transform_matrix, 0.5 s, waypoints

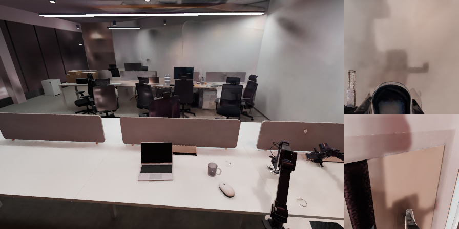R 667 -360 3, 60 -1 -80, 80 0 60, 24. L 397 107 76, -2 -5 -100, -91 -41 4, 35. Camera -681 869 976, 92 7 -38, 8 -100 0
right matrix: 0.007 0.798 0.603 0.667 1.000 -0.003 -0.007 -0.360 -0.003 0.603 -0.798 0.003; gripper: 0.024
left matrix: 0.414 -0.910 -0.021 0.397 -0.910 -0.413 -0.046 0.107 0.033 0.038 -0.999 0.076; gripper: 0.035

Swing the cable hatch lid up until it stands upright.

right matrix: 0.002 0.708 0.707 0.685 1.000 -0.001 -0.002 -0.360 0.000 0.707 -0.708 0.036; gripper: 0.040
left matrix: 0.508 -0.861 0.002 0.365 -0.861 -0.508 -0.033 0.014 0.029 0.015 -0.999 0.042; gripper: 0.024
